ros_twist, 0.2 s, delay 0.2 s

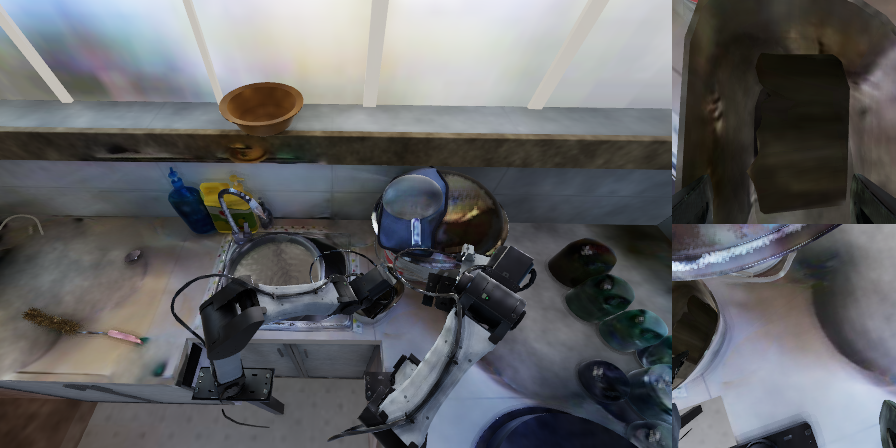R 137 -310 302, 45 -15 -88, -31 -95 1, 98. L 233 -158 94, 44 -38 -81, -76 -65 -10, 68. Camera -122 -49 887, 62 1 -79, 2 -100 0

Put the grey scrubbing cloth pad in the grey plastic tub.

right_twist: {linear: {x: 0.000, y: 0.000, z: 0.000}, angular: {x: 0.00, y: 0.00, z: 0.00}}
right_gripper: {position: 0.098}
left_twist: {linear: {x: -0.046, y: 0.129, z: 0.030}, angular: {x: 0.03, y: 0.02, z: 0.13}}
left_gripper: {position: 0.068}
